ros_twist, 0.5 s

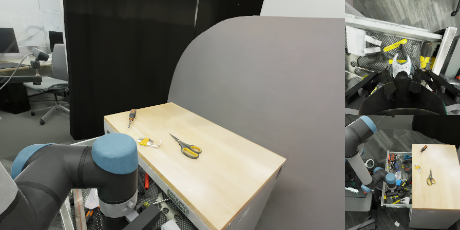R 413 -130 -84, 0 0 -100, -98 -19 0, 56. Camera 318 -375 390, 61 68 -41, 77 -64 9

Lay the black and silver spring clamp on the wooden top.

twist: {linear: {x: 0.006, y: 0.008, z: 0.033}, angular: {x: -0.35, y: -0.06, z: 0.00}}
gripper: {position: 0.016}
